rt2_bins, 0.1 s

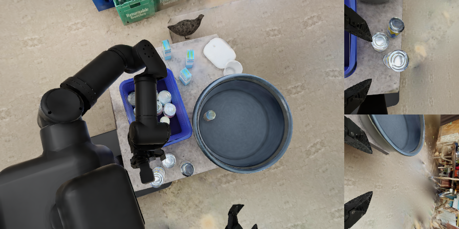R 482 -348 205, 78 19 -59, 25 -97 1, 95. L 113 -10 176, 0 -41 -91, -100 0 0, 94. Camera 239 81 1113, 4 11 -99, 95 -30 1

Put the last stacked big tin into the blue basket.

0 128 128 128 128 128 128 0 127 123 129 128 129 129 3
